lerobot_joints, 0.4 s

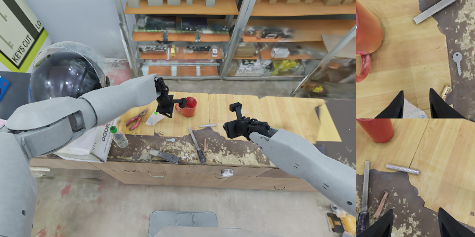R joints -16 -49 49 105 -69 -39 -31, 524 -177 175, 54 20 -82, 34 -94 0, 51. L joints 58 29 -91 -60 11 14 58, 615 100 109, -12 -28 -95, -98 18 7, 29. Torso joints -36. Base. Head 0 62. Camera 162 62 892, 48 0 -88, 2 -100 1
{"right_j1.pos": -15.6, "right_j2.pos": -48.9, "right_j3.pos": 49.4, "right_j4.pos": 105.4, "right_j5.pos": -68.6, "right_j6.pos": -38.5, "right_j7.pos": -30.6, "right_grip.pos": 57, "left_j1.pos": 58.3, "left_j2.pos": 29.2, "left_j3.pos": -91.3, "left_j4.pos": -60.5, "left_j5.pos": 10.8, "left_j6.pos": 14.3, "left_j7.pos": 58.4, "left_grip.pos": 33, "t1.pos": -36.3, "forward.pos": 0.0, "left.pos": 0.0, "turn_left.pos": 0.0, "pan.pos": 0.0, "tilt.pos": 61.9}

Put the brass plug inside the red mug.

{"right_j1.pos": -15.6, "right_j2.pos": -48.9, "right_j3.pos": 49.4, "right_j4.pos": 105.4, "right_j5.pos": -68.6, "right_j6.pos": -38.5, "right_j7.pos": -30.6, "right_grip.pos": 57, "left_j1.pos": 55.6, "left_j2.pos": 31.8, "left_j3.pos": -89.9, "left_j4.pos": -60.5, "left_j5.pos": 8.0, "left_j6.pos": 1.0, "left_j7.pos": 59.7, "left_grip.pos": 32, "t1.pos": -36.3, "forward.pos": 0.0, "left.pos": 0.0, "turn_left.pos": 0.0, "pan.pos": 0.0, "tilt.pos": 61.9}
